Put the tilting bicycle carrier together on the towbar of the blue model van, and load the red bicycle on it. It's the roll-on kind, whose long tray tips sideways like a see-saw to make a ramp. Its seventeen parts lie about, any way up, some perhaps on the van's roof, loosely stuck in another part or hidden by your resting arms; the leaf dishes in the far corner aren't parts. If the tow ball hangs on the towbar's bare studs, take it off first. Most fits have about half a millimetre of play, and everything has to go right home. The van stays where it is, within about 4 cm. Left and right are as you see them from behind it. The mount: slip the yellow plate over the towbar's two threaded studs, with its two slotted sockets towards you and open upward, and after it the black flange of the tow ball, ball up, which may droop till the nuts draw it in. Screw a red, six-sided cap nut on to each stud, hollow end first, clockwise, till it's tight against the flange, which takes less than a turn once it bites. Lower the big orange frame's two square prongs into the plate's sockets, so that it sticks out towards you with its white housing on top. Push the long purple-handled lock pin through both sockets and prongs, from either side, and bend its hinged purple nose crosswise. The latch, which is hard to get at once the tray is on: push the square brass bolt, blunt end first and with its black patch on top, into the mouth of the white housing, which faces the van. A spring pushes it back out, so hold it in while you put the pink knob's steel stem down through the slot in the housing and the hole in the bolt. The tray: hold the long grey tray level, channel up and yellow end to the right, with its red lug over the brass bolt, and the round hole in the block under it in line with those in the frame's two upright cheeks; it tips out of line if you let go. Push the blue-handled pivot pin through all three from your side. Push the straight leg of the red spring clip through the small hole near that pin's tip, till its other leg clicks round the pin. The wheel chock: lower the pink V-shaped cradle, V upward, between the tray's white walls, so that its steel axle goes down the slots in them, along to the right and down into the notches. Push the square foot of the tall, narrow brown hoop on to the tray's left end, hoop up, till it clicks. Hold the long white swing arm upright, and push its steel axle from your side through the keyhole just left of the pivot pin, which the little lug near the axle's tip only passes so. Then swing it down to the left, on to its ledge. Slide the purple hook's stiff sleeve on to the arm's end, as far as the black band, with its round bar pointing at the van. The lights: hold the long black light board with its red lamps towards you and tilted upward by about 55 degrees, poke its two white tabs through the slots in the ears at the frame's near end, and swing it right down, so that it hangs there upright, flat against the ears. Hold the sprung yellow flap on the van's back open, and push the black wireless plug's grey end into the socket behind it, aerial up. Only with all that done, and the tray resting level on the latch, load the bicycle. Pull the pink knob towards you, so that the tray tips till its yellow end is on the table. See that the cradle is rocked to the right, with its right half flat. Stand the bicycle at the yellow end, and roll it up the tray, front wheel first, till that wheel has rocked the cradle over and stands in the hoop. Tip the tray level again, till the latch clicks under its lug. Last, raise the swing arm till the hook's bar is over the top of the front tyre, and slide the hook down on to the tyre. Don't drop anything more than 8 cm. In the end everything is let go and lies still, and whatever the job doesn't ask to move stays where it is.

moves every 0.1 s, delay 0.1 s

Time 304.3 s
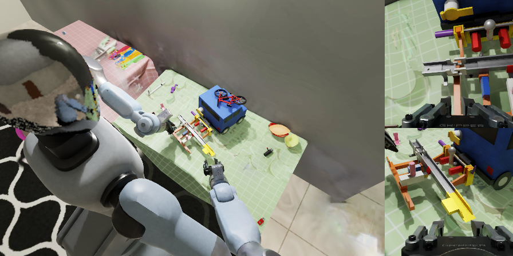C557 R524754371494560580599493513038e544652241 L480757421532582548559523423015e385670434

R511506464502510501500
R507505476501507501500
R507505477501507501500
R511503472503509500500 Le505492504
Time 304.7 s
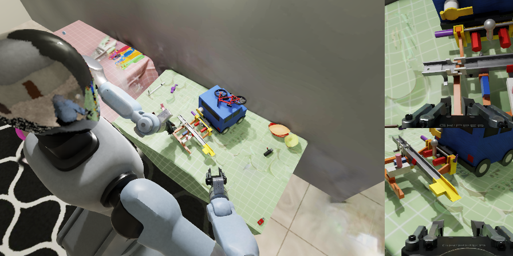C557 R530755358505557582600494498038e541647234 L479758421532582548559523423015e385670434

R512508464501510500500 Le506491504
R506506476500507501500
R507505477501507501500
R512504472503509501500
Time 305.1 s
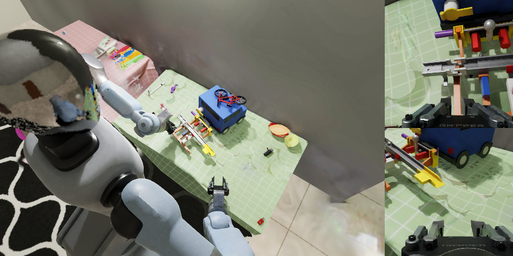C557 R533756349514555583599494487038e539645231 L480757421532582548559523423015e386668435

R514509463502510500500
R510508475500507500500
R509508475500507500500 Le506492503
R514505471502510500500 Le507491504
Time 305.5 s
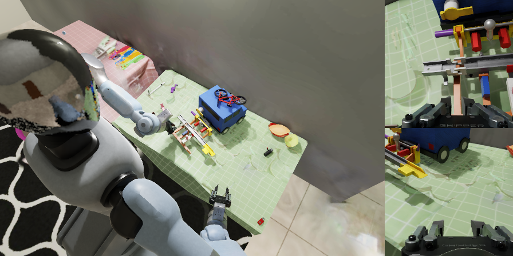C557 R538758339524552582597495475038e538643229 L479758421531582548559522423015e387668435

R514510463501510501500
R510507475501507500500
R511508475501507500500
R512508471502509500500
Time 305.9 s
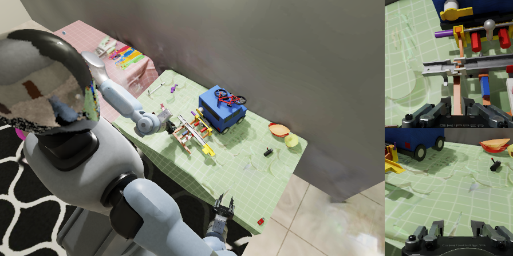C557 R543760328534550580593497463038e537643229 L480757421532582548559523423015e388666436

R515511464501510500500
R508508476500506500500 Le507491503
R510508476501507500500 Le507490504
R513507472503510500500 L501499501
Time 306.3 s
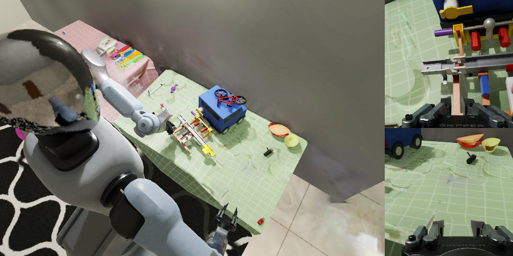C557 R548762317543548576587498451038e536644228 L480757421532582548559523423015e389665436

R516511466499511500500
R511507475502507500500
R505505484503503500500e476508476
R510506475503507500500e465511469 Le506491503
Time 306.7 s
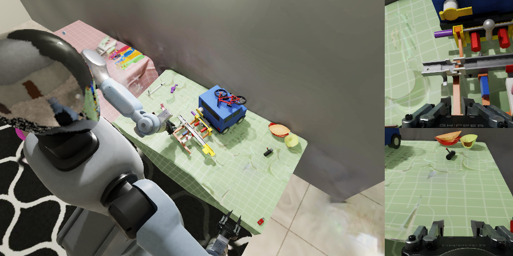C557 R551765310549547573583500444038e530647222 L480757421532582548559523423015e390664437

R518510461502511500500e457512465 Le507490503
R521512455501513500500e456512467 L500499502
R518510463500510499500e468508478
R514508478501507499500
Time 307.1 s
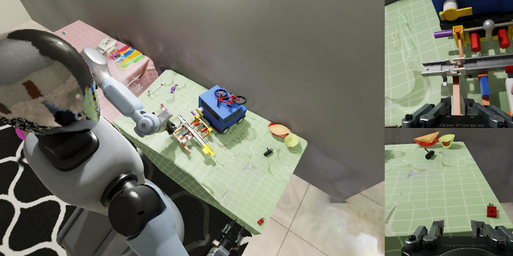C557 R557768298559545567574502433038e517652212 L480757421532582548559523423015e391662437

R513508485501506499500
R511509486501505499500e475513489 Le506491502
R509507489501504500500e471513488 Le507491503
R509506488500504500500
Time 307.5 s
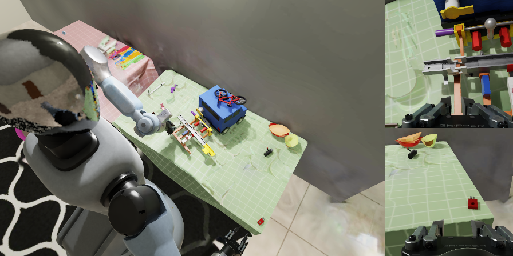C557 R561772293564544563569504428038e508657208 L479757421532582548559523423015e392660438

R508504492500503499500
R506504494500502499500e478510493
R505503495501502500500e473511492
R506502492 Le508491502
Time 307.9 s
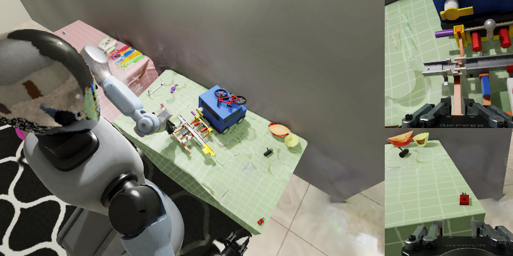C557 R562773291566543562567505426038e501660206 L479757421532582548559523423015e393659438

R506503493500502499500 Le509490502
R505504493500503500500e476510495
R503502496e471511494
R503499496
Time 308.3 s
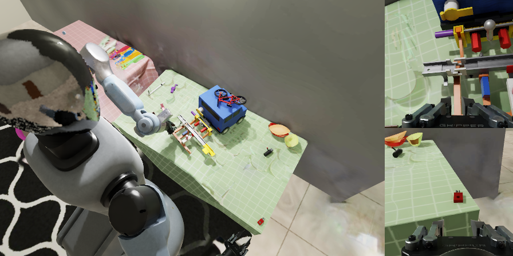C557 R564775289567543560564505424038e494663204 L480757421532582548559523423015e394658438

R502499498
hold
hold
hold
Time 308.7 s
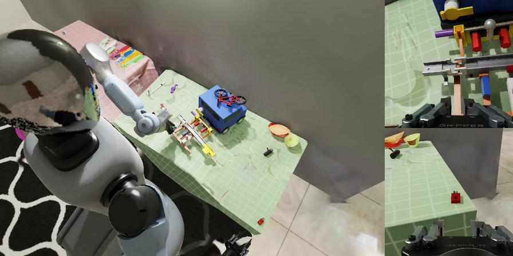C557 R564774289568543560564505424038e493664204 L479757421532582548559523423015e395657438

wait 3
R512500510498500501500
R523500519496500502500
R520495519
R515496516499500501500e499507502
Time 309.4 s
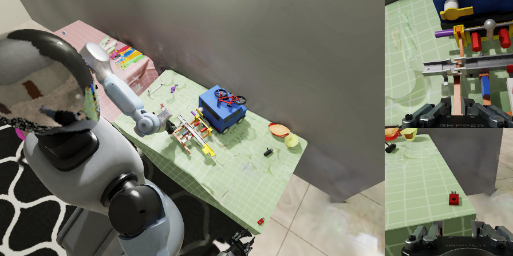C557 R570774294567546558565503424038e495665205 L479757421532582548559523423015e395657438

R514501513497501503500e499507502
R517494517499501501500
R511495512
R507500508
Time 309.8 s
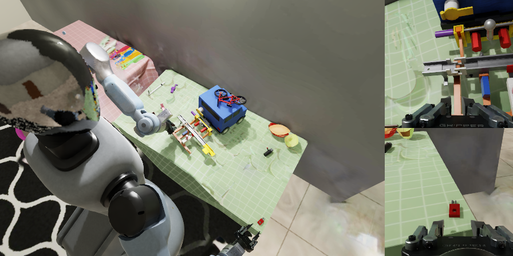C557 R575775298566550556564502423038e496667206 L479757421532582548559523423015e395657438

R507504507
R507504506499500501500
R504503504
R504502504
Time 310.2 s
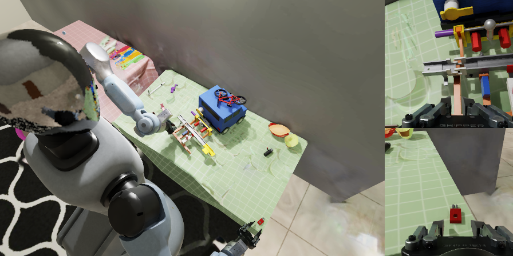C557 R577776300566551556564502423038e497669207 L479757421532582548559523423015e395657438

R503503503
R504503503
R503504504
R504504504
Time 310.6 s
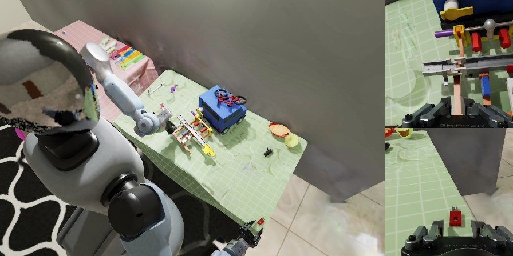C557 R579777301566551556564502423038e498670208 L479757421532582548559523423015e395657438

R503503503
R501502501
hold
hold
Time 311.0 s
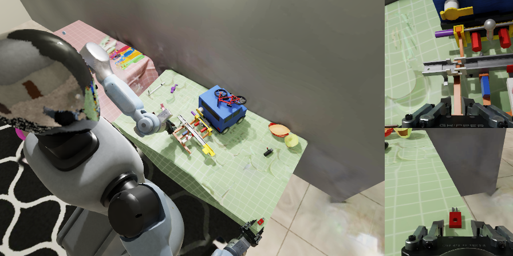C557 R580778302566551556564502423038e498671209 L479757421532582548559523423015e395657438

hold
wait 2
R500500501500500500461
R500500501500500500461
R500500500500500500473
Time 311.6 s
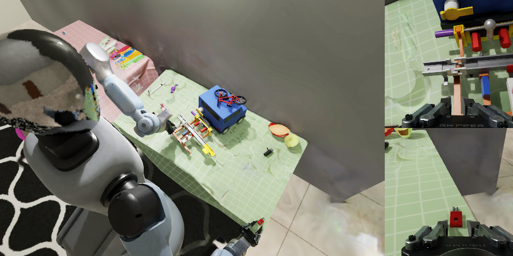C557 R580778302566551556564502423017e498671209 L479757421532582548559523423015e394657439

R500500500500500500483
R500500500500500500483
R500500500500500500483
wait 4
R500490500 L502500499494504497500
R500480500 L505500498488508495500
R497469503497495496490 L502499505488508495500
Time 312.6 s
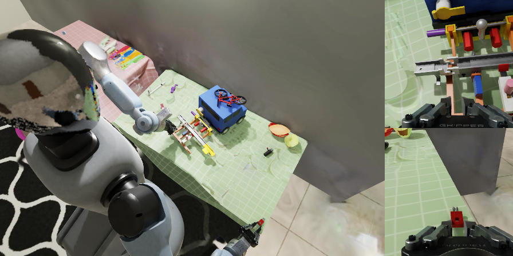C557 R580773301566551556564500424017e500666208 L481758419539585535553510416015e387654439

R493464504494489492490 L503500505489508495500
R493474504495491494490 L500501506494505497500
R492476506495492495490 L501502507493505497500
R488470510493489493490 L503503502489508495500
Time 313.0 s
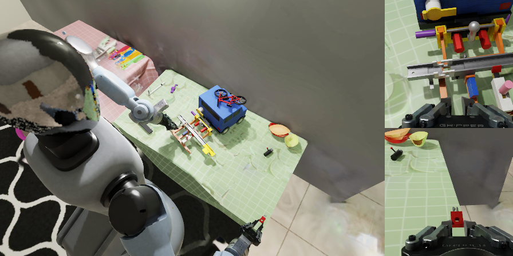C557 R577763302563550559572489432017e504655206 L483758418547586519545496411015e377650439

R491476510495491495490 L500502510494504497500
R488479512495491495490 L500503508494504497500
R486475515493489492490 L503503502490508495500
R489479515496492495490 L499504509493504498500
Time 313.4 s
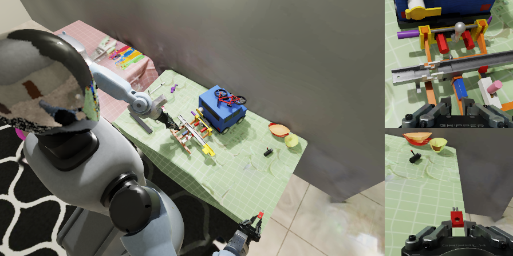C557 R573753306559550563580475445017e507646205 L485759418554584502534480408015e371647438

R487481516495492495490 L500504509493504498500
R484478520493489492490 L503503502489508496500
R487481518496491495490 L499505510494504497500
R487483519495492495490 L499506510494504497500
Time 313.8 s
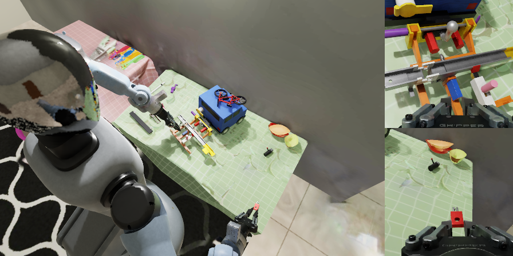C557 R568746313555550567583464458017e507641205 L486760419557581488526468409015e369647437

R484481523493489492490 L500505502489508496500
R486484521496491495490 L498507507493505498500
R486486521496492495490e499500500 L498506508
R483484526493489492490e501500501 L499503501
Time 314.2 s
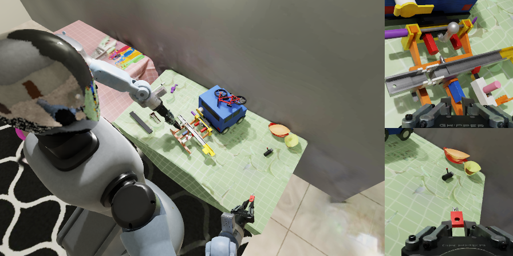C557 R562740321551552569584451476017e508638205 L486761419559577475517458411015e369647437

R486485523496491495490
R486486523496491495490 L499501501
R483487526493489492490 L499501501
R485488523496491494490
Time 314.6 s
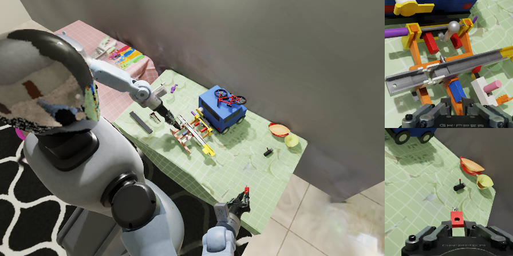C557 R557736329547554570581442490017e510638206 L486761419559577475517458411015e370647437

R484489523496491495490
R482490527493489493490
R485489524496491495490
R484491523496491495490e514503509
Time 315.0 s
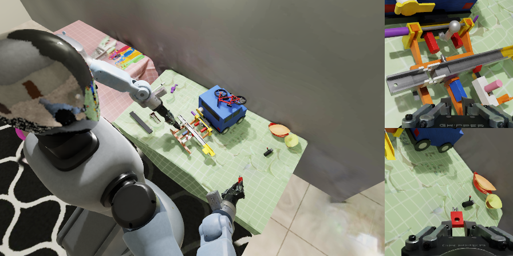C557 R552732337542555572577436505017e516637210 L486761420559577476517458411015e370648437

R483491528493489492490
R484490525496491494490
R484492524496491495490
R483494528493489493490
